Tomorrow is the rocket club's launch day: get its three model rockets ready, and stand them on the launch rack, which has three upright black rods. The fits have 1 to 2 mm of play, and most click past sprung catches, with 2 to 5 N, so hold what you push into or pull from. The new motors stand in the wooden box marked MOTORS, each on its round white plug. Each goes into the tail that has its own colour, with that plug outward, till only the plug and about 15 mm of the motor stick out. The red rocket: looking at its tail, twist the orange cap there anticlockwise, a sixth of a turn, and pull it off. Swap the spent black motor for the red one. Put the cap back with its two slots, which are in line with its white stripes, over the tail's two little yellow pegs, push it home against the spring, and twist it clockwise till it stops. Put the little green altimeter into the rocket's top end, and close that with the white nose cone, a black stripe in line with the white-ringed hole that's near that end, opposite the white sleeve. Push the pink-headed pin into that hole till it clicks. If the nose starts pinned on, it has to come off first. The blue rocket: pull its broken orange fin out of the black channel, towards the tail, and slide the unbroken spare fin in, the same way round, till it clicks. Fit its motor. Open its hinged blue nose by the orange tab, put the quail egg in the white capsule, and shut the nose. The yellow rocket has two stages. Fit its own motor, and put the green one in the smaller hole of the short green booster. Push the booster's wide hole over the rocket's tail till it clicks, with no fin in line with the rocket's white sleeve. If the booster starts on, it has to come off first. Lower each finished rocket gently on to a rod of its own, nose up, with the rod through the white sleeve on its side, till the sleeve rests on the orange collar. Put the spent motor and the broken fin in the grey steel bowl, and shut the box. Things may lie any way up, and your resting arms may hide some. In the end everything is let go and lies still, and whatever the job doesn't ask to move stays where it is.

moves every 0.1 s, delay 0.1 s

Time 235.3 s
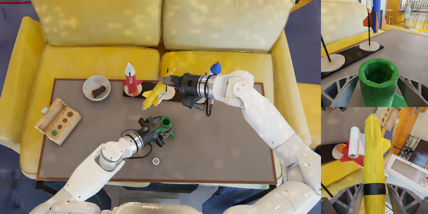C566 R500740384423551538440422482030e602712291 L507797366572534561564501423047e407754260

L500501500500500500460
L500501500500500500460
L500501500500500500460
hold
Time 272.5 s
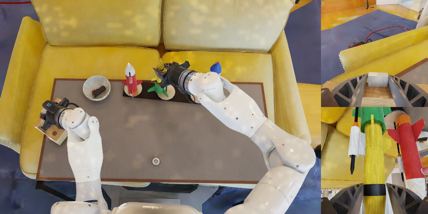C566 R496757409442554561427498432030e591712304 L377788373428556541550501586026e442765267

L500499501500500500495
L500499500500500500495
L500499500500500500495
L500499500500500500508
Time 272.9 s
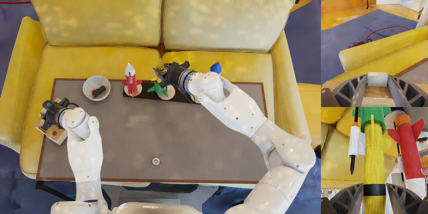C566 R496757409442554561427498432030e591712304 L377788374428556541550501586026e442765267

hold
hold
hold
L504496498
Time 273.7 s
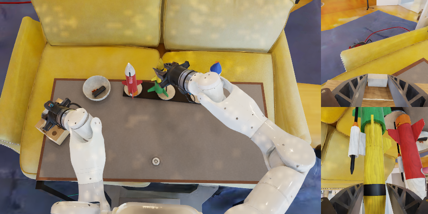C566 R496757409442554561427498432030e591712304 L381785371428555541550500587026e444765266

L522497489501501501500
L522501489501501502500
L523505488
L523509488500500501500e519499484
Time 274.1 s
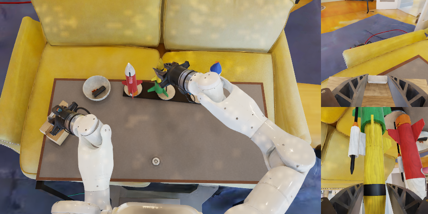C566 R496757409442554561427498432030e591712304 L389783367426552543550500587026e448765260

L522512489e520499483
L520516490500501501500
L517517491
L513515494
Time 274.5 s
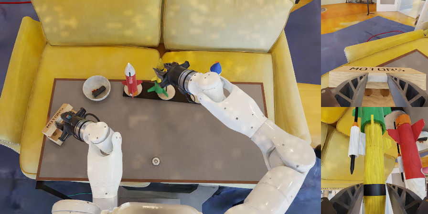C566 R496757409442554561427498432030e591712304 L395785363425550543550500587026e453765254

L510514495
L508514495500500500500
L508514496
L507513496e507499495
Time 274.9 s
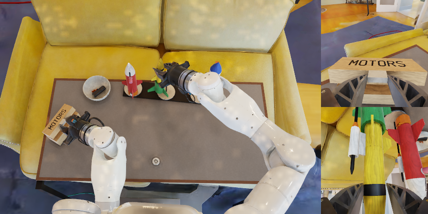C566 R496757409442554561427498432030e591712304 L399789361425549544550499587026e454765251

L506511497499501501500e507499495
L505512497
L504510498
L504509498
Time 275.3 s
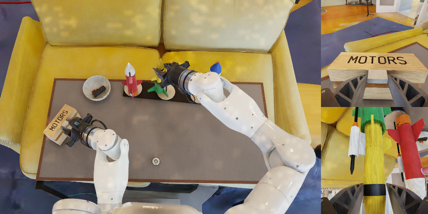C566 R496757409442554561427498432030e591712304 L400792360424548544550500586026e456765249

L504510498
L503509498
L502506498
L502504499
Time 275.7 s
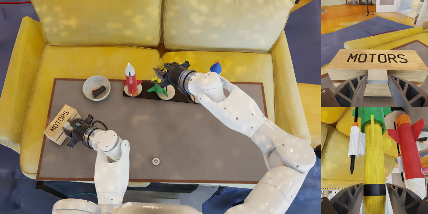C566 R496757409442554561427498432030e591712304 L401794359424549544550500586026e456765248

L502504499
L502504499
L502504499
L502503499
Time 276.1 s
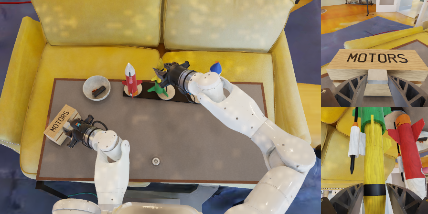C566 R496757409442554561427498432030e591712304 L401794359424549544550500586026e456765248

L501502499
hold
hold
hold
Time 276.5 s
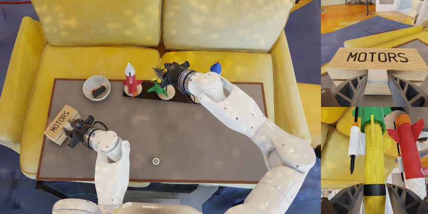C566 R496757409442554561427498432030e591712304 L401795359425549544551501586026e456765248

R500500500500500500515 L500500500500500500516
R500500500500500500515 L500500500500500500516
R501500500500500500513 L500500500500500500510
hold
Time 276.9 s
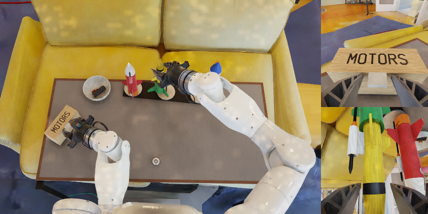C566 R496757409442553561427498432042e591712304 L401795359425549544551501586040e456765248

hold
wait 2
R505497497 L504497498
R508494494 L508494495
R512489488 L512489492
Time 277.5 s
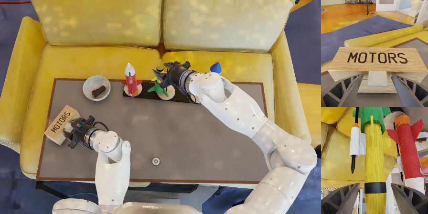C566 R497756408442554561427498432044e592711303 L403794358425549544551501586041e456764247

R514486484 L514487490
R517483484 L496487493
R518482484 L477487495
R520480494 L465488500
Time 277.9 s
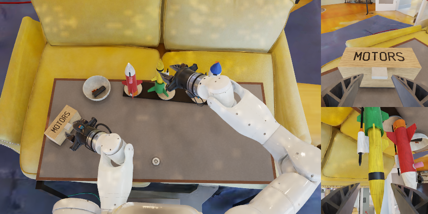C566 R504751402442554561426498432044e599708297 L404790355425550544551501586041e457764245

R521478503 L464490507
R522478508 L465490510
R517486507 L475493507
R513488507 L480496507
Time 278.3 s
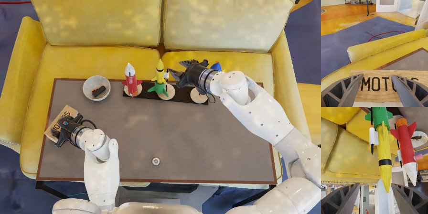C566 R511743402442553561427498432044e602705294 L392787358425550544551501586041e453765248

R512487507 L482497508
R513486508 L482496507
R510490506 L486496505
R508493505 L488497505
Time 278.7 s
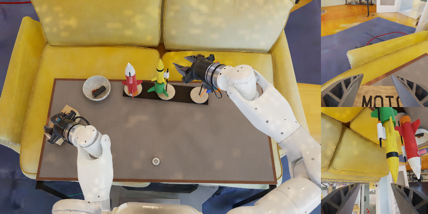C566 R517738404442553561427498432044e603702293 L385786361425549544551501586041e449765252

R507493504 L490497504
R505496503 L494498503
R504496502 L494498502
R504496502 L493497503
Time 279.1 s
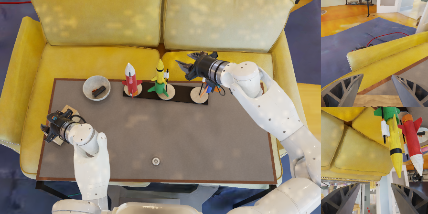C566 R519735405442553561427498432044e604701293 L382786362425549544551501586041e448766253

R506495502 L491496503
R506495502 L492497503
R504497502 L495498502
R502499501 L498498501
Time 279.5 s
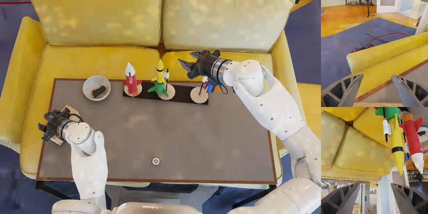C566 R520734406442553561427498432044e604701293 L379785363425549544551501586041e447766255

L499498501
L499498501
L499498501
L499498501
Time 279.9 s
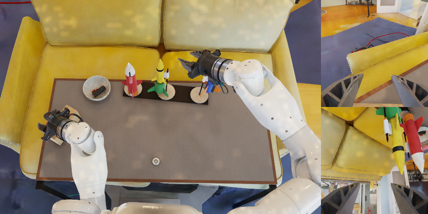C566 R521733406442553561427498432044e604701293 L379785363425549544551501586041e447766255

L499499501
L499499500
hold
hold
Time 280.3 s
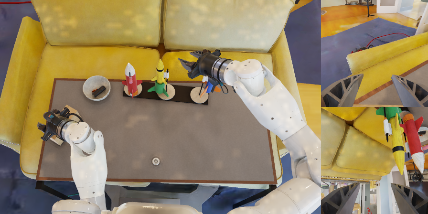C566 R521733406442553561427498432044e604701293 L379785363425549544551501586041e446766255

hold
hold
hold
hold
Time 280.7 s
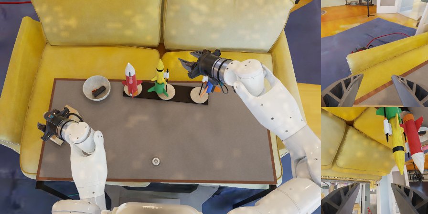C566 R521733406442553561427498432044e604701293 L379785363425549544551501586041e446766255

done
